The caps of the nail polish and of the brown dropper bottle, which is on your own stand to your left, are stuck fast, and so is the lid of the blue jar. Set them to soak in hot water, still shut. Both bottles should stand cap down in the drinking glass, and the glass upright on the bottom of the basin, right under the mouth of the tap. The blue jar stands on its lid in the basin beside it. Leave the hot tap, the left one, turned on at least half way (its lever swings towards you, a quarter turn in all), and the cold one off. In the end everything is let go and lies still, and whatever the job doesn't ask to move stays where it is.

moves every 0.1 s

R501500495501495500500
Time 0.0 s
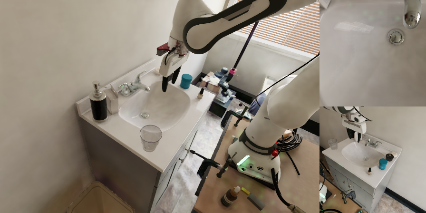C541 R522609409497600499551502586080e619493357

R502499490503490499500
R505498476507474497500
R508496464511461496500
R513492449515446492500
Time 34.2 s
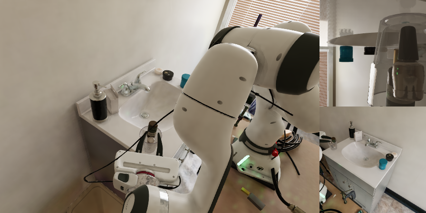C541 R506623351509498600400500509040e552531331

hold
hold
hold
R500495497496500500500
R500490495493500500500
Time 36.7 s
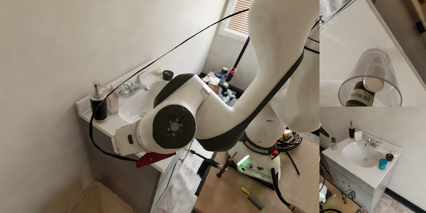C541 R498619344487581557408512463019e591496354

hold
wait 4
R499505502
R498509504
R497515508
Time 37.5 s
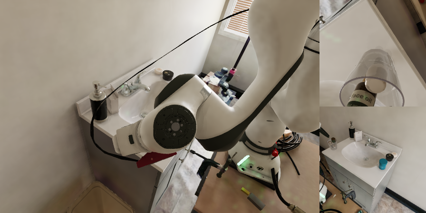C541 R498620344488581557408512463019e591496354

R495520511
R493524514
R491526516
R491525515
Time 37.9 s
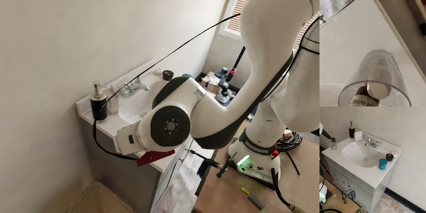C541 R498625348489582556408513462019e589497355

R491523513
R492519510501501503500
R493515507501501503500
R493510504501500503500
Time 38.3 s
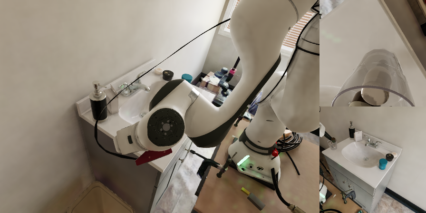C541 R498629351489582556408514462019e586498356

R494507503501500503500
R494506502501500503500
R494505503501501503500
R494505503501501503500
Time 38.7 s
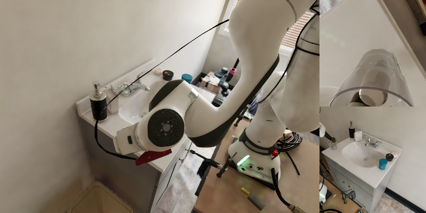C541 R497630351488582556408513462019e585498356

R495505502
R497504500
R498502499
R498500498
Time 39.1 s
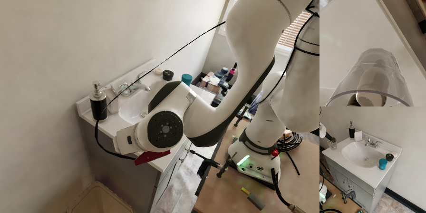C541 R497631352488582556408512463019e584499357

R498498498
R498498498
R498498499
hold
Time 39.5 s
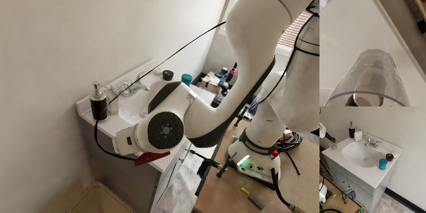C541 R496631351487582556408511463019e584499356

hold
hold
hold
hold
R501500500501500500481
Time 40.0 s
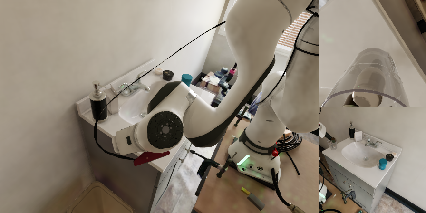C541 R496631351487582556408511463013e584499356

R501500500501500500481
R501500500500500500493
R501500501500500500493
R501500501500500500493
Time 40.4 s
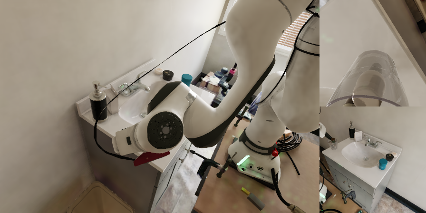C541 R496631351487581556408511463007e584499356

R501494502
R501488504
R502478512500499500493
R503468521500498500493
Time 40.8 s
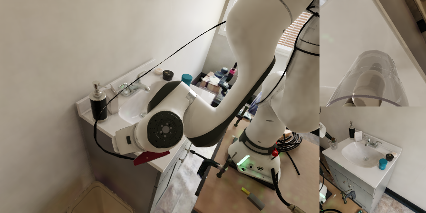C541 R495630352487581557408511463007e585498357

R508470539500495499493
R515477555500493499493
R522488567499491499493
R525495573499489500493
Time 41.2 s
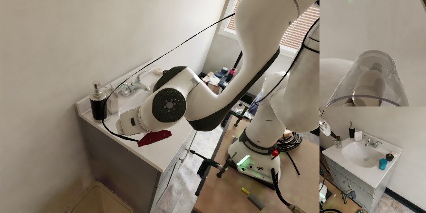C541 R497625366485581557409512459007e592496358

R525501573499488500493
R524504569499488500493
R521512561499488500493
R518519554499489500493
